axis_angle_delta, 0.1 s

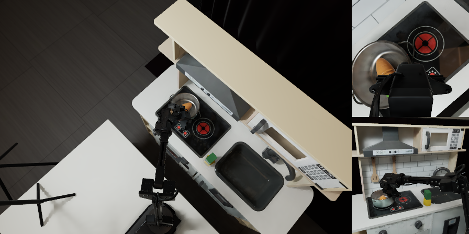R 362 170 48, 41 -28 -87, -69 -71 -9, 8. Camera 113 12 993, 23 20 -95, 65 -76 -1

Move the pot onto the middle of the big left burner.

position: -0.2 0.1 -0.8; rotation: 0.35 -0.79 0.50 1.8; gripper: 0.0
